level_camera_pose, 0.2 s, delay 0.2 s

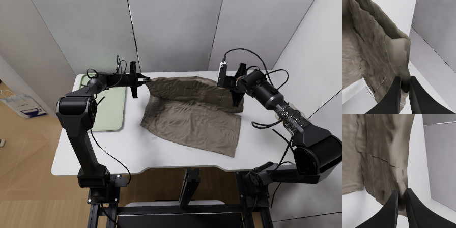R 259 668 530, 4 82 58, 16 -57 80, 8. L -111 753 636, 75 50 44, -3 -63 78, 9. Camera 933, 0 86 51, 100 0 0
R565667383504582558516443580008 L472688409575550544497437578009

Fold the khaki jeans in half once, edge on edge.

R562668369504578563518438576000 L468692397577549540501436577000
